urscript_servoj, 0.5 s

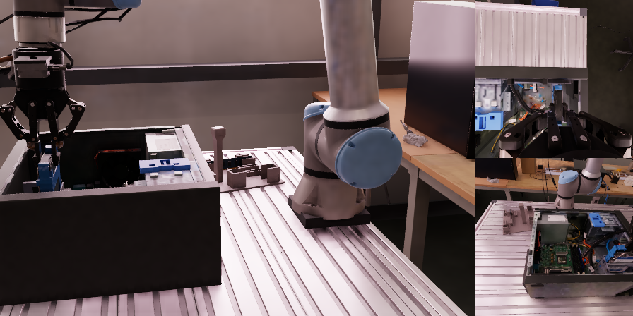R joints 92 -82 100 -111 -89 90, 539 152 212, 1 1 -100, 100 1 1, 21. Camera 390 1136 486, -16 -95 -28, -99 17 0
servoj([1.6033, -1.4384, 1.7468, -1.9350, -1.5569, 1.5786])
rq_move(193)

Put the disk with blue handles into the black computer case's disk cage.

servoj([1.6012, -1.3999, 1.8216, -2.0444, -1.5567, 1.5763])
rq_move(255)
